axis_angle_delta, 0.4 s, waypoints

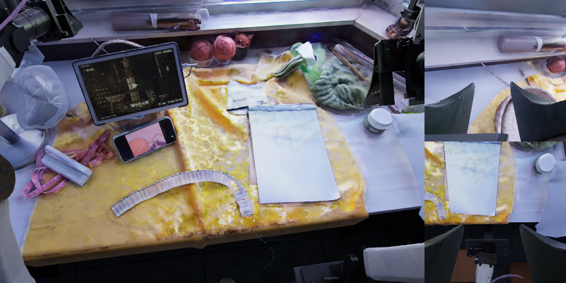R 275 -373 311, 50 1 -86, -1 -100 -2, 87. L 652 276 227, 89 -25 -37, -18 -96 23, 56. Camera 1 0 711, 49 -8 -87, -13 -99 2

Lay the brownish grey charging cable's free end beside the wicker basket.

right position: 0.0 0.0 0.0
left position: 3.5 -0.4 -8.0; rotation: -0.86 0.17 0.47 17.4; gripper: 3.9
